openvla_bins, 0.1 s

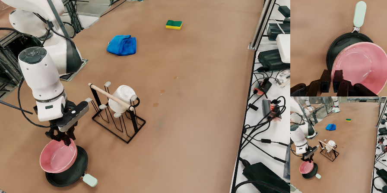R -292 165 747, 0 77 63, -45 57 -69, 4. Camera 739, -11 -65 -75

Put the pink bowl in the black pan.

128 130 129 128 128 128 0
